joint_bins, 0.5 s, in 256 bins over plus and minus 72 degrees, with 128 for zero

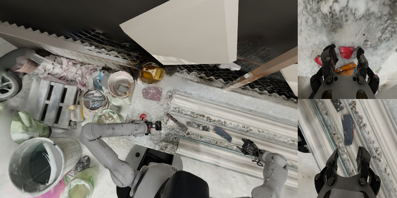R joints 39 -45 -95 -61 -42 -52 -55, 441 -425 118, 16 64 -76, 96 -28 -3, 58. L joints 0 -20 31 -125 27 -2 -42, 274 214 14, 13 -27 -95, -90 -44 1, 61. Camera 287 221 1438, 14 6 -99, 41 -91 0

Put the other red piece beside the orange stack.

128 128 128 128 128 128 128 126 113 145 120 113 115 118 110 130
